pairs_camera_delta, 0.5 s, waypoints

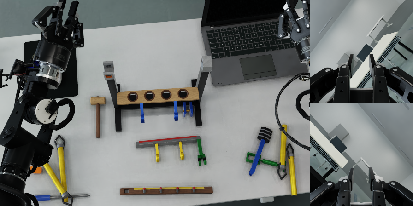R 335 -261 1001, -26 -95 17, 67 -30 -68, 30. L -202 -236 979, 23 -95 22, 61 31 73, 30. Camera 1212, 0 -33 -94

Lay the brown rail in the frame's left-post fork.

R: position x=-70 y=+161 z=+30 rotation rx=-19.5 ry=-0.3 rz=-13.2 | L: position x=-51 y=+158 z=+6 rotation rx=-26.9 ry=-17.4 rz=+7.7 grip=-1
